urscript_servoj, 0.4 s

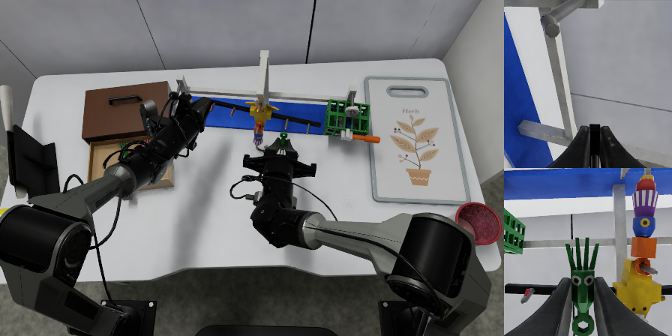R joints 60 110 -61 -86 60 -53, 352 -39 155, 88 -13 -46, 16 99 1, 15. L joints -16 102 -50 18 -30 -102, 453 133 169, 86 -41 -30, 30 -8 95, 7. Camera 3 -5 844, 40 4 -92, 0 -100 -4
servoj([1.0495, 1.9153, -1.0567, -1.5007, 1.0452, -0.9231]) # right
rq_move(217) # right
servoj([-0.2707, 1.7843, -0.8650, 0.3152, -0.5151, -1.7863]) # left
rq_move(237) # left

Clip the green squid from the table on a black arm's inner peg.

servoj([1.0403, 1.9286, -1.0531, -1.5194, 1.0349, -0.9101]) # right
rq_move(255) # right
rq_move(255) # left
